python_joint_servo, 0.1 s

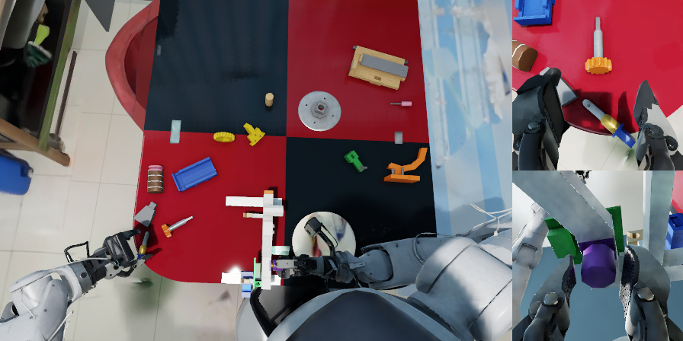R joints 67 39 -138 -112 16 -37 -7, 179 -43 106, 66 75 0, -13 11 -98, 39. L joints -7 -47 42 -65 65 -39 48, 446 199 120, -4 -77 -64, -97 19 -17, 59. Camera 253 -33 994, 17 -14 -97, -64 -77 0
right.servo_j([1.174, 0.680, -2.406, -1.949, 0.274, -0.639, -0.120])
right.gripper.move(0.039)
left.servo_j([-0.119, -0.822, 0.731, -1.132, 1.137, -0.686, 0.833])
left.gripper.move(0.059)

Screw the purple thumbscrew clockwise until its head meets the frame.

right.gripper.move(0.042)
